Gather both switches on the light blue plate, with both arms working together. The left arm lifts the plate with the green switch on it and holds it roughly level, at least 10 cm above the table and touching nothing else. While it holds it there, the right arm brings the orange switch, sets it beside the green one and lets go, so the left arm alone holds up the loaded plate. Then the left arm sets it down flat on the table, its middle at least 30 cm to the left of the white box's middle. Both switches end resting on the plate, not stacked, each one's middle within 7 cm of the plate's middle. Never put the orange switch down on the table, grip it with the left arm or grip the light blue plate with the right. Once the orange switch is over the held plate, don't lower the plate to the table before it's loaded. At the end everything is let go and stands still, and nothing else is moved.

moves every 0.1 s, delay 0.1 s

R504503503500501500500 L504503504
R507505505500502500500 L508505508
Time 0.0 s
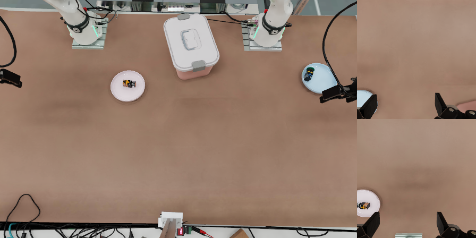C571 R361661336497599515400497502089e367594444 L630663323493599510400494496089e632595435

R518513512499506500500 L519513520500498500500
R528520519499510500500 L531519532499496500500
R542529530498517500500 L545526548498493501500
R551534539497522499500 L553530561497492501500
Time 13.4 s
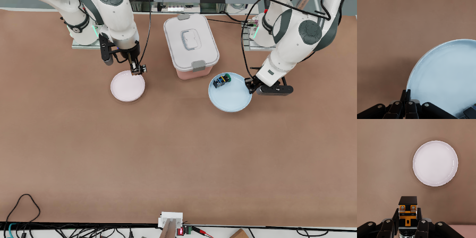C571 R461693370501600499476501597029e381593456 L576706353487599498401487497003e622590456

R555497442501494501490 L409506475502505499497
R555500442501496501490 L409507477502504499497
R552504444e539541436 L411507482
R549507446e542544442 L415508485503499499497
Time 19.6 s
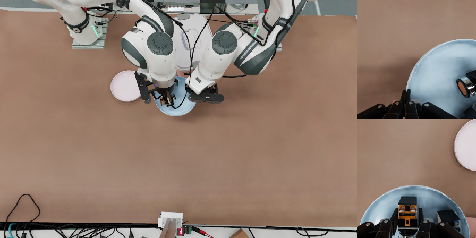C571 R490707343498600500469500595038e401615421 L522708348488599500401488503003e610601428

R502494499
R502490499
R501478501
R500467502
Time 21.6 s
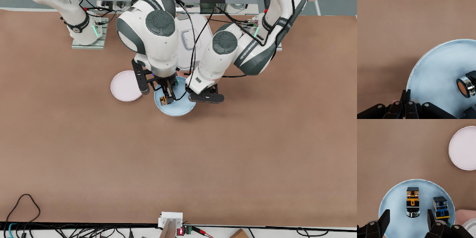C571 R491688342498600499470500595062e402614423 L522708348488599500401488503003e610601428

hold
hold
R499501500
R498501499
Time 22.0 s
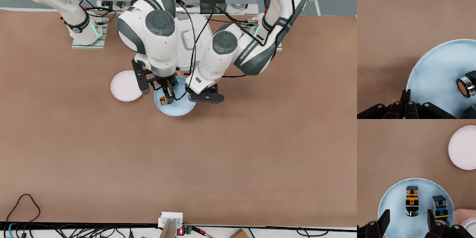C571 R491688342498600500469500595062e402614423 L522708348488599500401488503003e610601428

R498501499
R498501499
R498501499
R499501500
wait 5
R495498502 L505500499
R490497505 L510500499
R475492512500500499506 L524500499
R463488518499499499506 L538500498
R450484524499499499515 L560500499
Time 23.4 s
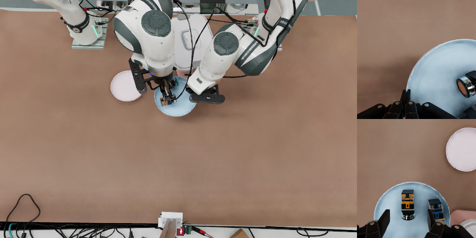C571 R487688344498600501469498595065e399611425 L523708348487599501401487502003e611601429

R441481530498500500510 L578499500
R437480534498500500519 L592498503
R437481536498500500510 L600498505498501498497
R441483534498500500512 L602499507498501498497
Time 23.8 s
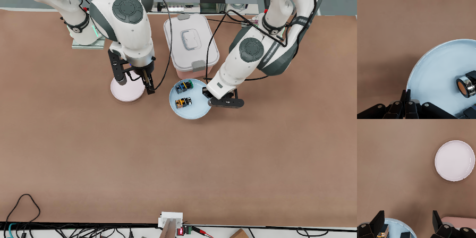C571 R471682350498600502469498595082e389601436 L542708345486599502401486502003e616598433

R445485531 L602501508498501498497
R459489523497499500500 L600505509
R471491516497499500500 L598509509
R486495508497499499500 L595514509
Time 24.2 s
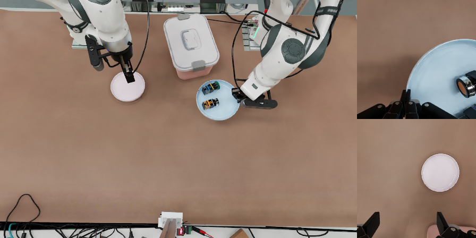C571 R455678359497600502470497595089e381594451 L570709344487599502401487502003e621593442

R496497502 L593518509
R502498498 L590524508
R504498496 L588529508
R505497496 L583538508
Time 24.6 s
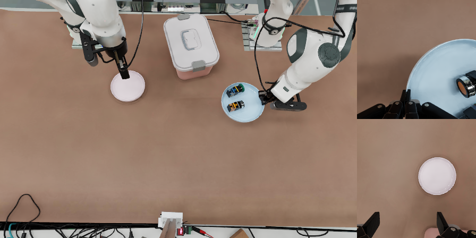C571 R451678362497600501470498595089e379592456 L598714343487599501401487502003e626592446

R504497496 L578545508
R503497498 L568558507
R502497499 L559570505
R501498499 L543577504
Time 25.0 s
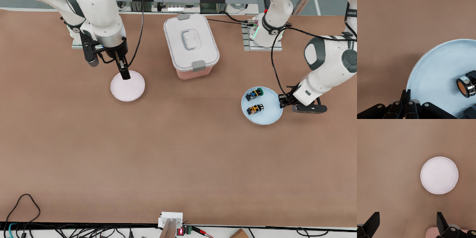C571 R452678361498600500469500595089e379592456 L622726344488599499401488502003e630593442

R501498500 L531579504502502500497
R501498500 L518569504502502500497
R501498500 L510558503502503500497
L506542502501503501497
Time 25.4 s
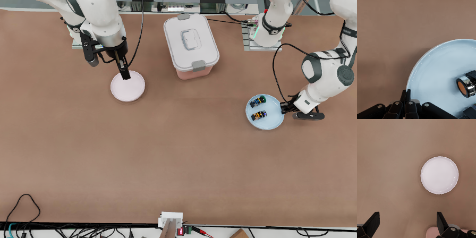C571 R452677361499600499469500595089e379592456 L631747344488599500401488501003e634599428

L504530500
L504521500
L503516501
L502512501
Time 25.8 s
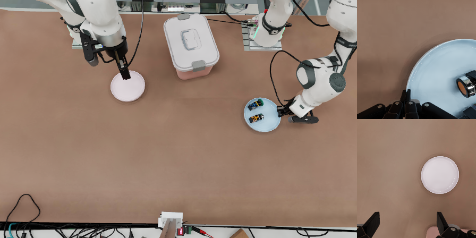C571 R452677361499600499469500595089e379592456 L632756344488599500401488502003e636603421

L502510502
L502508502
L502506502
L502505503
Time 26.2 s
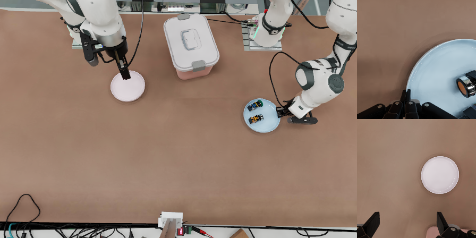C571 R452677361499600499469500595089e379592456 L632758344488599500401488502003e636604419

L502505503
L502505503
L501505503
L500504502
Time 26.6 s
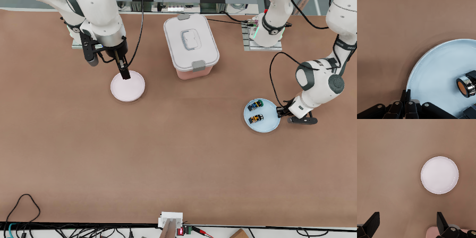C571 R452677361499600499469500595089e379592456 L633759344488599501401488503003e636604419

L499502501
L499502501
L499502501
L499502501
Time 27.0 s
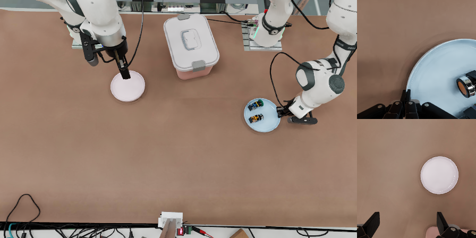C571 R452677361499600499469500595089e379592456 L633759344488599501401488504003e637605419

L499502501
L499502501
L499502501
L499502501
L499502501
L499502501
L499502501501500500521
L499501501501500500521
L499501501501500500520
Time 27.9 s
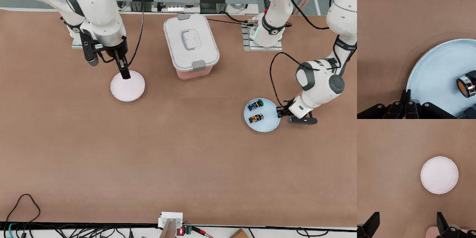C571 R452677361499600499469500595089e379592456 L633759345487599501401487504010e637605419

L501498500500500499508
L503488497
L504480497
L506461498499500499518
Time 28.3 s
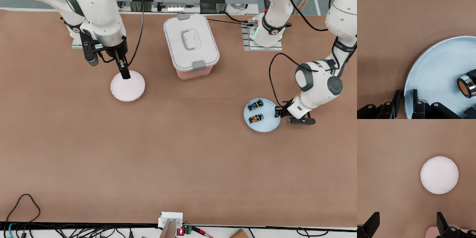C571 R452677361499600499469500595089e379592456 L632761345487599502401487504024e637605418

L508443500500500499518
L511427502500500499540
L513417504499499499539
L512428506499499498540
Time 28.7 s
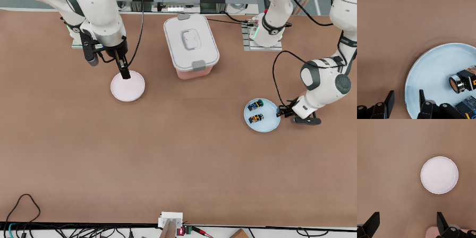C571 R452677361499600500469500595089e379592456 L633750343486599502401486504049e636602423

L511443509499499498533
L508464510500499498521
L506481511500499498508
L505490511
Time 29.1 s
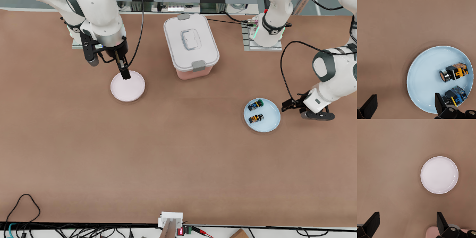C571 R452677361499600500469500595089e379592456 L635736342486599501401486504089e635596433

L505492511
L505492510
L505491509
L505491509
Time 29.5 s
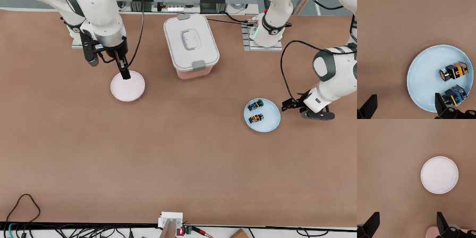C571 R452677361499600500469500595089e379592456 L635736342486599501401486504089e634596434

L504491508
L502493506
L501495504
hold
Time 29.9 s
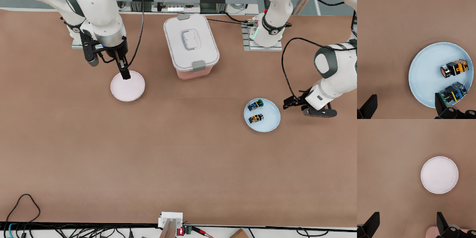C571 R452677361499600500469500595089e379592456 L636733344487599501401487504089e634595437

hold
L499503498
L498503497
L498503497
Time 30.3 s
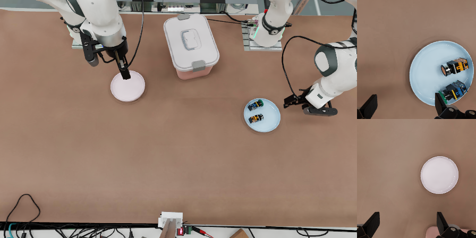C571 R452677361499600500469500595089e379592456 L636732345488599501401488503089e634594438

L499503497
L500503497
L501503497
L501503497
